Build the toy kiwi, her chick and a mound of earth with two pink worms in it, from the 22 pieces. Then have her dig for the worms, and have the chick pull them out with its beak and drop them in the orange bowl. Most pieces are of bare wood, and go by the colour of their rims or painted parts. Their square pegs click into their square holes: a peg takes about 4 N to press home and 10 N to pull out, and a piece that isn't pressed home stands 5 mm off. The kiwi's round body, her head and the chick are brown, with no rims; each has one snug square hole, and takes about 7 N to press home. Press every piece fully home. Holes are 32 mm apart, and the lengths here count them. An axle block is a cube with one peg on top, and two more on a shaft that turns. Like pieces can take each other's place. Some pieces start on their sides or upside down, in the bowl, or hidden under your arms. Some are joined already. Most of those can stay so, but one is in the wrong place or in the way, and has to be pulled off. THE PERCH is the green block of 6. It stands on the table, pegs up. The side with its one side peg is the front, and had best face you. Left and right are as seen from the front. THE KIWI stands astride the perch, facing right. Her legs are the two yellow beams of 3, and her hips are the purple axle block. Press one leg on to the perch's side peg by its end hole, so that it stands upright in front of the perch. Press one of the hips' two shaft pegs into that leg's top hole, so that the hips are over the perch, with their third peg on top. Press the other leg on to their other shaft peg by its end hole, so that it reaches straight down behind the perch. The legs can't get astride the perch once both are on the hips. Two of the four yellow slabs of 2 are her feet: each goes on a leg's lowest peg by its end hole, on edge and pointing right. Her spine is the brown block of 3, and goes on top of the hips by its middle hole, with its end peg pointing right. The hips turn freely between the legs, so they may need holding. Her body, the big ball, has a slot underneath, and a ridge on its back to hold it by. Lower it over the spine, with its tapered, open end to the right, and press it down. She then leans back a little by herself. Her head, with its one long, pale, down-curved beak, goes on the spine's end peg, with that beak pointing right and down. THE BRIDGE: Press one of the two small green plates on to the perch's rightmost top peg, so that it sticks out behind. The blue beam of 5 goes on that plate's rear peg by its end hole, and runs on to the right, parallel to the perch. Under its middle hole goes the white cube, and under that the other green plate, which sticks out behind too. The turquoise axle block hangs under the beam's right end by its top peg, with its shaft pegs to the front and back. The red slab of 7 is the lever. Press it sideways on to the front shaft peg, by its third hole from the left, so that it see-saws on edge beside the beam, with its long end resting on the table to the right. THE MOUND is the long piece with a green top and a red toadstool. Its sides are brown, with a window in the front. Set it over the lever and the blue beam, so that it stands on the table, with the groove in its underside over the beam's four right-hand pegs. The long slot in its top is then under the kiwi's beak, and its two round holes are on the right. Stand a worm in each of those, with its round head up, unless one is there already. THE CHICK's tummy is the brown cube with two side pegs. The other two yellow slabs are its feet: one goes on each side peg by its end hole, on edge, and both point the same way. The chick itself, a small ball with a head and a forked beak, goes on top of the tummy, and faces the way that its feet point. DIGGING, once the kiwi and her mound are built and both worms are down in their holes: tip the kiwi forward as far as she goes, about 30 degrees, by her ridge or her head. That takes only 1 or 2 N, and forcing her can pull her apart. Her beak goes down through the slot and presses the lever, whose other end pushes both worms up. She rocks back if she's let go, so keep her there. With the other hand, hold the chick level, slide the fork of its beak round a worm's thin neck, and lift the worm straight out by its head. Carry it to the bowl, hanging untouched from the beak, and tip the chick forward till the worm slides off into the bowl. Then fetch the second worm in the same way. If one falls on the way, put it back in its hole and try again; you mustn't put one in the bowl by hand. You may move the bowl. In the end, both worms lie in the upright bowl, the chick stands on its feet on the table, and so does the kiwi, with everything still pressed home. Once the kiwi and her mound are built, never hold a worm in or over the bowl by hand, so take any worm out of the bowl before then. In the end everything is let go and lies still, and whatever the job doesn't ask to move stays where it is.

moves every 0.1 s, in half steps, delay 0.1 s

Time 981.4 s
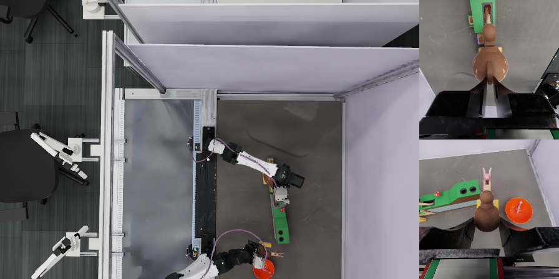C588 R553963116589544491487504401054 L575961212503593463400501495013

R437564437494538512490
R441566443492534514490
R443562445492532512490
R449558449492530512490
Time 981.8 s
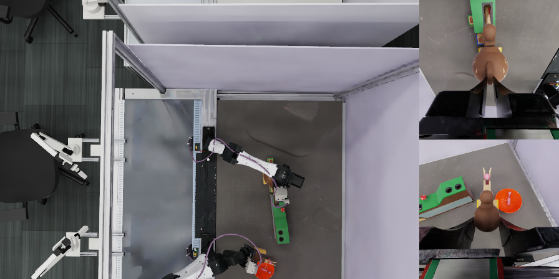C588 R546966109587543477471506404054 L575961212503593463400501495013

R451560453490528514490
R459556461490522514490
R463554465490518514490
R467552469490516514490
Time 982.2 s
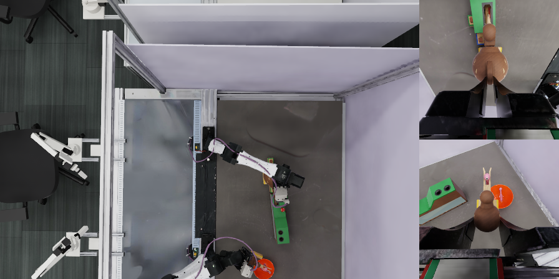C588 R542967104584543467461508408054 L575961212503593463400501495013

R467552471490514514490
R469550471490514514490
R472548475490512514490
R472548475488512514490
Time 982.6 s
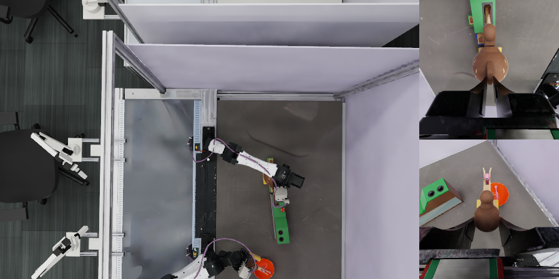C588 R539968101582543463455508411054 L575961212503593463400501495013

R472548475488512514490
R476548478488508514490
R478546482488506514490
R482544486488504514490
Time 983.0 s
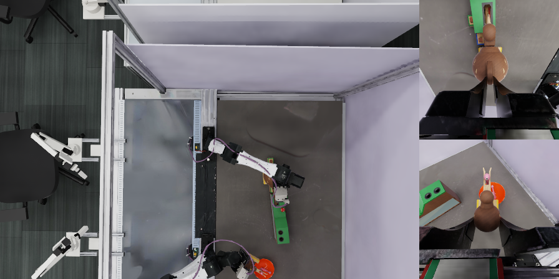C588 R537968100581542460452509413054 L575961212503593463400501495013

R484542486488504514490
R486542488488502514490
R486542488488502514490
R486542488488502514490
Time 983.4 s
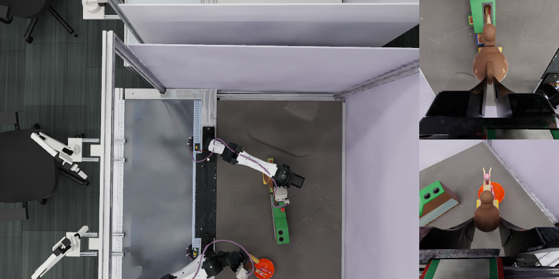C588 R537968099581542459451509413054 L575961212503593463400501495013

R486542488488502514490
R486542488488502514490
R486542488488502514490
R488536490490502514490
R492522494492500510490
R496510498496500506490
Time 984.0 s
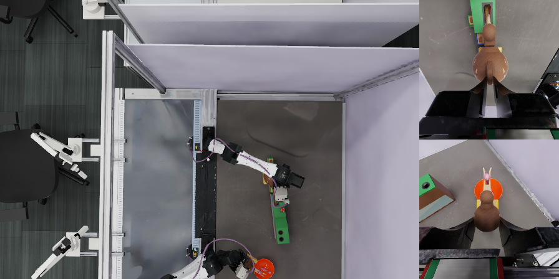C588 R536973098579545457450504413054 L575961212503593463400501495013

R498504498
R498504498
R498504498
R498504498
R498504498
R498504498
R500504498
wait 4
R500502502
R500502502502498504490
R500502502506500510490
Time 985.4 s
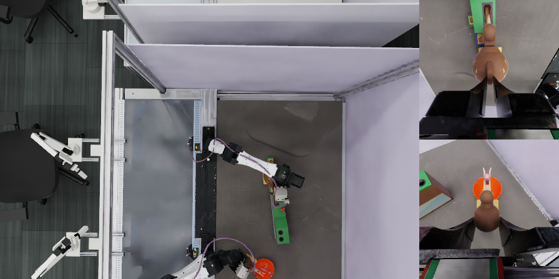C588 R535974098578546457450502413054 L575961212503593463400501495013

R498502502508500516490
R498502508514498522490
R500492514518496524490
R504484518524494522490
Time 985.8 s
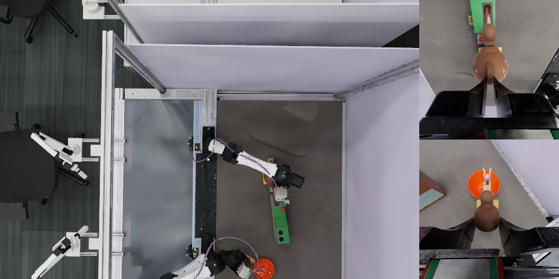C588 R534977097572554455448497414054 L575961212503593463400501495013

R504486518526494521490
R504490518526492523490
R504490520526490525490
R506484522526490525490
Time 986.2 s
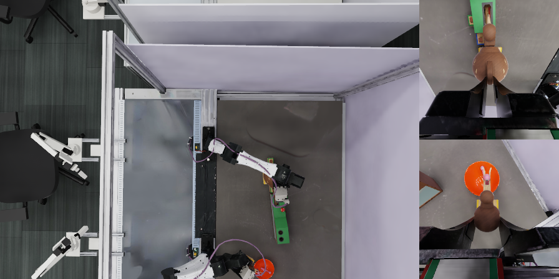C588 R534978096562566459447497415054 L575961212503593463400501495013

R508478522526490525490
R510470520526490523490
R510464518526490523490
R510458516526492523490
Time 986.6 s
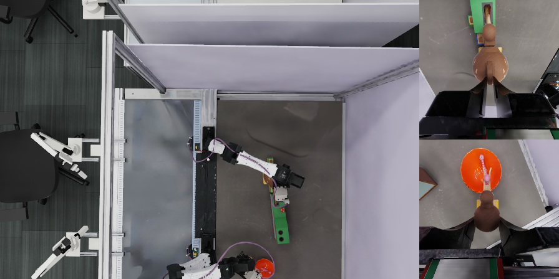C588 R535978096550579465447496415054 L575961212503593463400501495013

R508458516526490523490
R506462516526492521490
R502464514524492520490
R500468516520492516490
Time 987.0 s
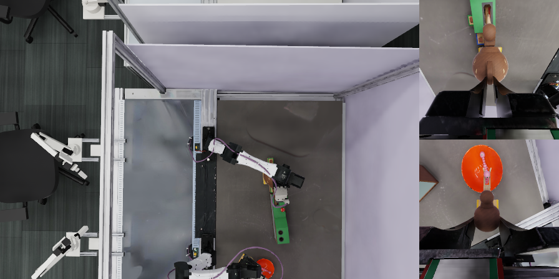C588 R537974096539588472447497415054 L575961212503593463400501495013

R500472516518492512490
R498476516514492506490
R498480514512494502490
R500480514510496498490
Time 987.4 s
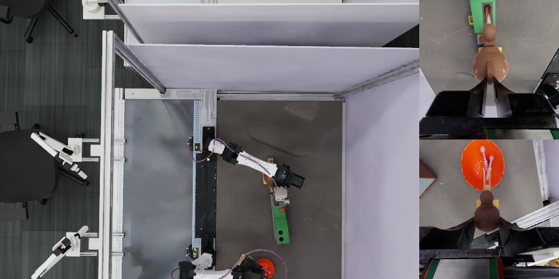C588 R536973096533592477449497414054 L575961212503593463400501495013

R504478512508496496490
R506478512508496496490
R506478512508496496490
R506478512508496494490
R506478512508498494490
R506478510508498494490
R506478510508498494490
R506478510508498494490
R506478510508498494490
R506478512508498494490
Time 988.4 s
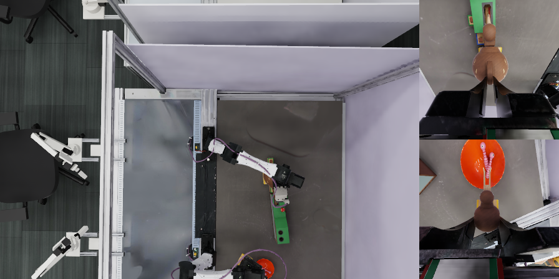C588 R536973097532592478449498414054 L575961212503593463400501495013

R506480510506498496490
R504484508504498496490
R502490506
R500492506
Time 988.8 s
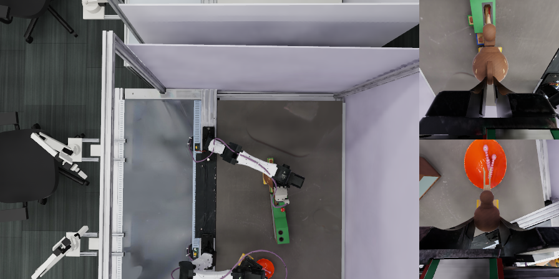C588 R537972097534592480449500414054 L575961212503593463400501495013

R502492504
R502492504
R502492504
R502492504
R502492504
R502492504
R502492502
R500494502
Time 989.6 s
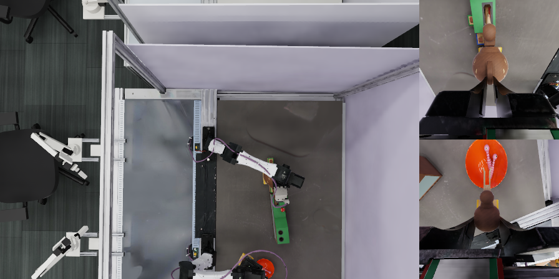C588 R537971098534592481450501414054 L575961212503593463400501495013

R500496502
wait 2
R500490502 L500502504498498500490
R500482500 L500502506
R500466500 L500500512490498500490
R500454502 L498500516484500498490
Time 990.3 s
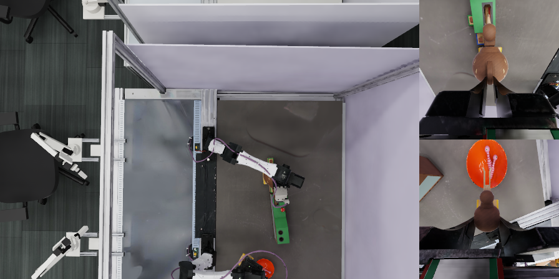C588 R537969098535592481450501414054 L575961212503593463400501495013

R500452506498498500490 L498500522476500498490
R498456510496498502490 L496500522472500499490
R500488520490498504490 L496502522470502499490
R505512530482498504490 L496502522472502499490
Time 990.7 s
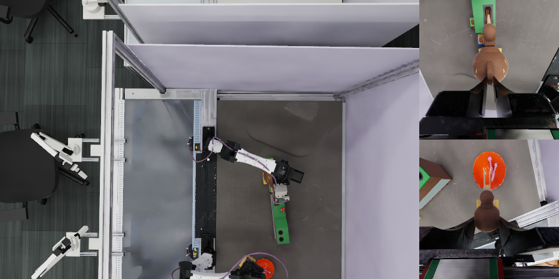C588 R538960098539590481451503413054 L575961214504589456400501494013

R511544540476500496490 L496502522472502499490
R515566544470504489490 L496502522472504499490
R512566526474508489490 L496502516478504498490
R514564526476510476490 L496502516478504496490
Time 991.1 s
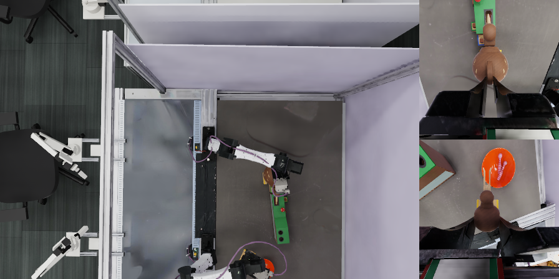C588 R538967109540589476460493408053 L575961217504583444400500493013

R523556530475510464490 L496502518478502496490
R520548524479510466490 L496502518480502496490
R517548536481506462490 L496504516478502496490
R519542534485508454490 L496504518478502496490
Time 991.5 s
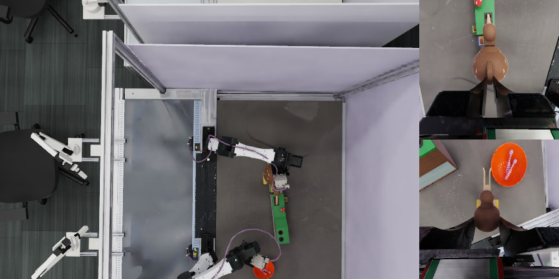C588 R538973114548583471462490408053 L575962219504578438400500494013

R514538522485508460490 L496502516482502496490
R508534526489504458490 L496502514480502496490
R512524518493508454490 L496504514482502496490
R506526518493506454490 L496504518482500496490
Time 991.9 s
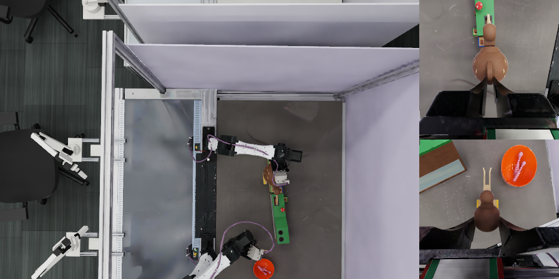C588 R538979121560574469464491407054 L575962221504573432400499494013

R502522520495502458490 L496504516482502496490
R506516510497506460490 L496504516484500496490
R506512504499506464490 L496502514484500494490
R506508500499506468490 L496502514486500494490
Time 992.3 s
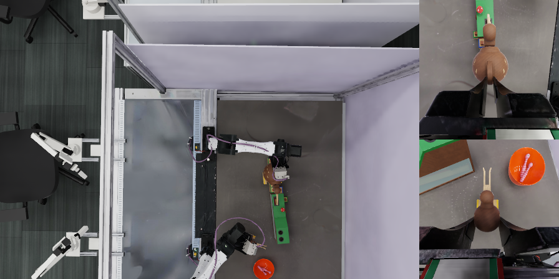C588 R537983126572563472467496406054 L574963223504567426400499494013

R506506496499506472490 L496502512490500496490
R504506496498506474490 L496502512488500496490
R500508496498504474490 L496504514484500496490
R500510494498504476490 L496504516484500496490
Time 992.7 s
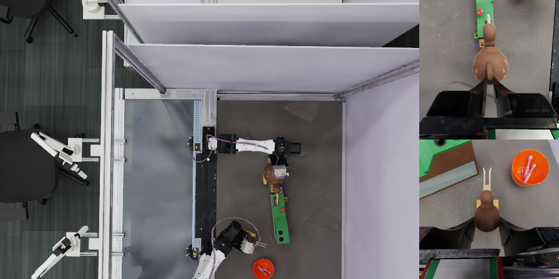C588 R537984128576559474467500405054 L574963224504564423400499494013

R500508488496506480490 L494504512484500496490
R504504484496508482490 L496502512486500496490
R506502484496508484490 L496502510490500496490
R504504484496506488490 L496500508492500496490
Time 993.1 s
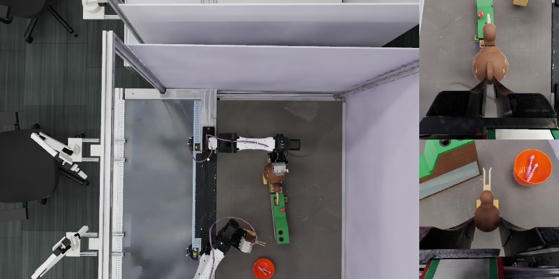C588 R536984129579556475468502405054 L574964225505559420400500494013

R502504482494506488490 L496500506494500496490
R502506482494506490490 L496498506494500498490
R502506482494506490490 L496498506494500498490
R502506480492504490490 L496498506494500498490
R502506480492504490490 L496498506494500498490
R502506482492504490490 L496498506494500498490
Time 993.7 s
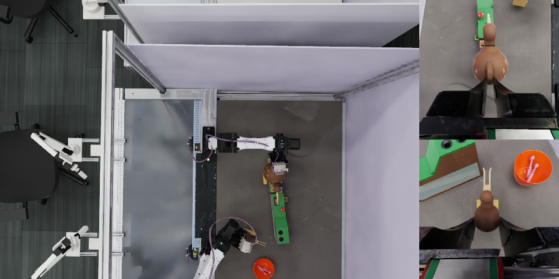C588 R537984130580555475468503405054 L574964225505559419400500494013

R500506480492504490490 L496498504
R500508480492504490490 L496498500
R500508480492504490490 L496498500
R500508480492504490490 L496498500
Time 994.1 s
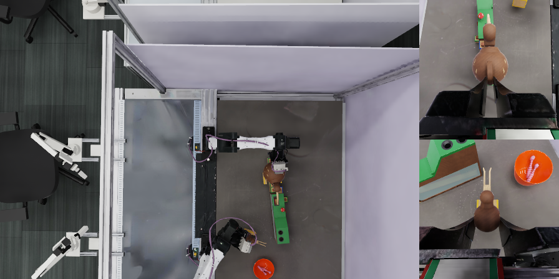C588 R537984130580555475468504405054 L574964226505557418400500494013

R502506480492506490490
R502506482492504490490
R502506482492504490490
R502506482492504490490
R502506480492504490490
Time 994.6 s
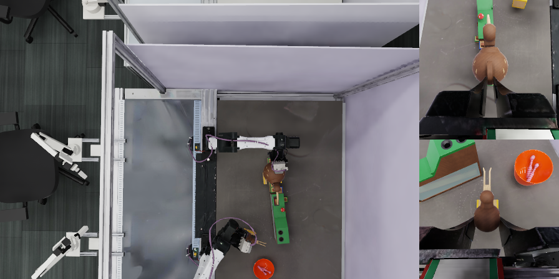C588 R537984130580555475468504405054 L574964226505557418400500494013

R502506480492504490490
R500504482492504492490
R502498488494504492490
R502500488494504492490
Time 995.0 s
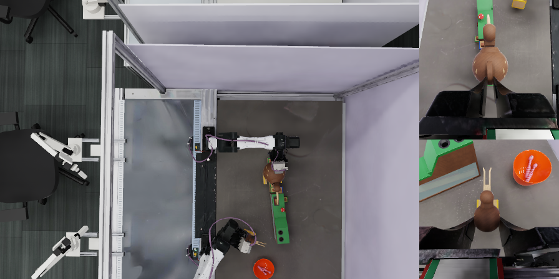C588 R536985129580554474467503406054 L574964226505556418400500494013

R502500488494504492490
R502500488494504492490
R502500488494504494490
R502500488494504494490
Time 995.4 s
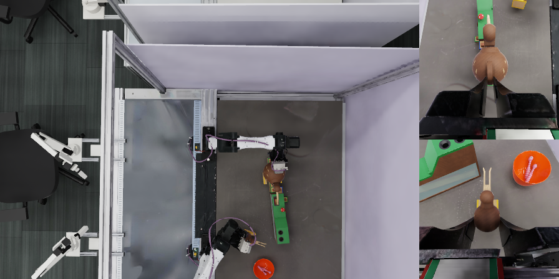C588 R537985129580554474467503406054 L574964226505556418400500494013

R502506488494504494490
R502512488494504494490
R502516488494504494490
R502522488492504496490
R502526486492506496490
R504526488492506496490
R502526486494506494490
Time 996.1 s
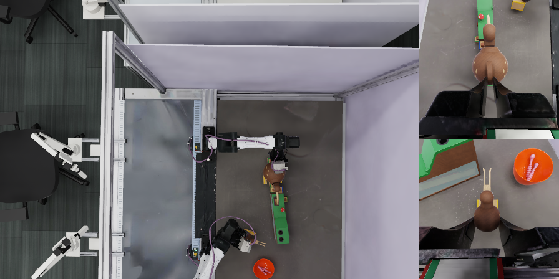C588 R537987129580554474467502405054 L574964226505556417400500494013

R504526486494506494490
R504522486496506494490
R504520486494506494490
R502520488496504494490
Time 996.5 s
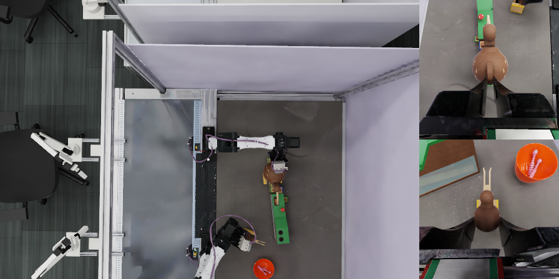C588 R537990129580554473467501406054 L574964226505556417400500494013

R502524486494504494490
R500522484494504494490
R500518484494504496490
R498516484494504498490
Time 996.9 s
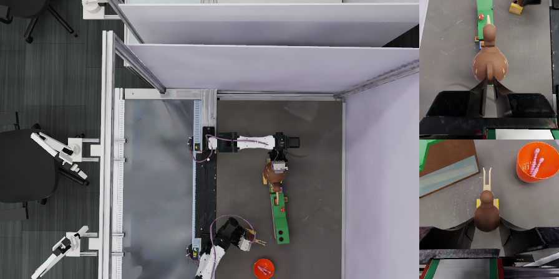C588 R537991129581553473467503406054 L574964226505556417400500494013

R496516482492504498490
R496516484492502500490
R496516484492502500490
R496516482492504500490
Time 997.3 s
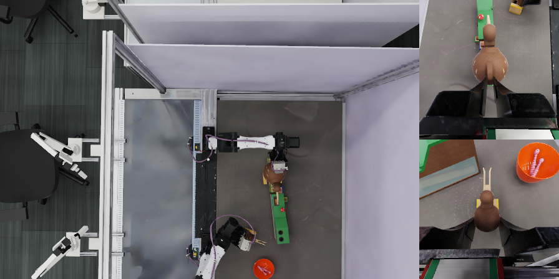C588 R538991129581552473467503406054 L574964226505556417400500494013

R494516484492502500490
R494516484492502500490
R500500500500500500490
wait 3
R500500500500500500536 L500500500500500500536
R500500500500500500536 L500500502500500500536
R500500500500500500534 L500500502500500500532
R500500500500500500505 L502494500
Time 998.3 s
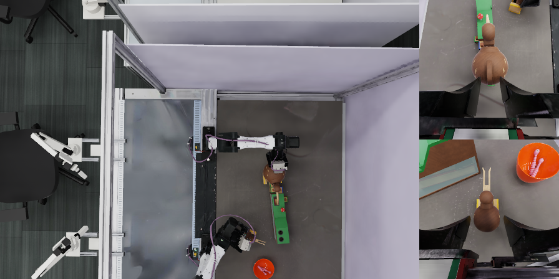C588 R538991129581552473467503406087 L574965226504556417400501495046

L500494500
L500494500
R496498502 L500492506500496504500
R492496504 L498488510500496506500
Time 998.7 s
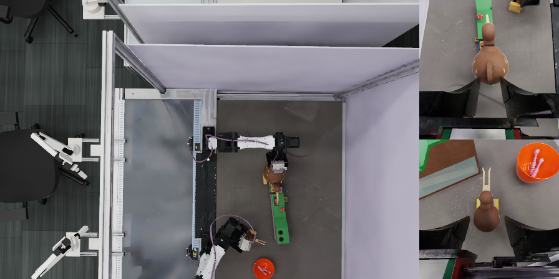C588 R538991129581552473467503406088 L574965226505556417400503496047

R482492506 L498480522500496506500
R472486511 L497470534500496506500
R466476513500502502500 L499452542500496506500
R462472507498502504500 L497436542
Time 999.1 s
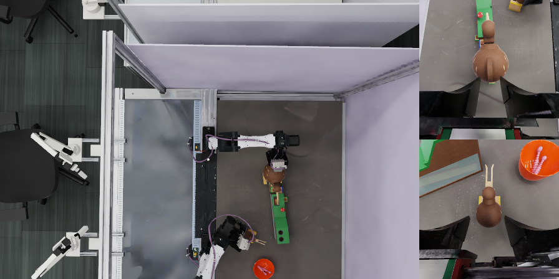C588 R535990132581553476469505405088 L574964228505556417400503496047

R466470503496502510500 L491430530500498506500
R468468501494498518500 L484432520500498508500
R474464506499492528500 L482446510500498510500
R476462514503482536500 L482456506498496512500
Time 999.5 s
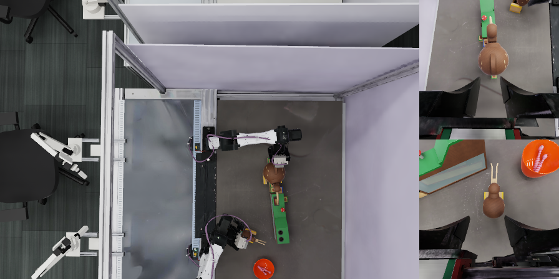C588 R532984136580556479470507405088 L576956233506556418400506496047

R480464520505472538500 L486472504498496512500
R484466522507462538500 L488480504498496510500
R489476530505454532500 L494484504500496508500
R491482540507448528500 L496484504500496508500
